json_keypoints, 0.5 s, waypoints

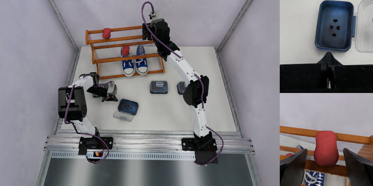R 602 -5 326, 94 32 -9, 32 -95 -1, 74. L 257 196 68, -10 -84 -54, -99 11 1, 0. Camera -163 29 960, 47 2 -88, 2 -100 -1
{"right": {"points": [488.8, -43.7, 336.4, 586.6, 39.6, 325.9, 617.1, -49.5, 325.2]}, "left": {"points": [268.3, 296.3, 132.0, 246.7, 196.9, 67.6, 266.6, 194.7, 67.4]}}

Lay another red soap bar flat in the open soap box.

{"right": {"points": [491.8, -42.9, 328.1, 589.2, 40.3, 314.9, 619.8, -48.2, 314.4]}, "left": {"points": [268.4, 296.3, 132.1, 246.9, 196.9, 67.7, 266.7, 194.7, 67.5]}}
